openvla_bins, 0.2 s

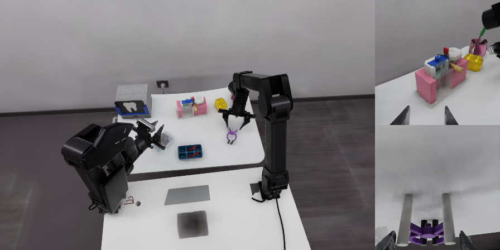R 223 10 984, -7 82 58, 97 18 -15, 56. L -119 0 863, 55 -67 50, 83 49 -26, 28. Camera 931, -2 -46 -89

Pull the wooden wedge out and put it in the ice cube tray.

129 120 120 127 128 128 170 128 128 128 128 128 128 85
